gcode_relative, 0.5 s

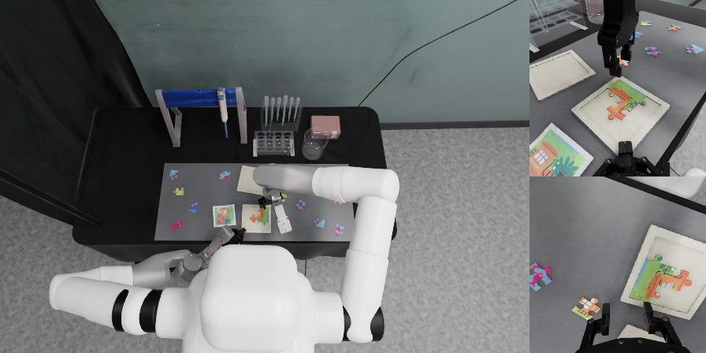R 371 -44 48, -1 0 -100, -37 93 0, 40. L 271 54 18, 64 -61 -47, -69 -72 0, 0. Camera 19 -30 1186, 38 1 -93, 4 -100 1

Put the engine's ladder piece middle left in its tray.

T1 G91 G1 X33.4 Y-37.0 Z-8.8 A-0.2 B-0.1 C-38.0 S40.8
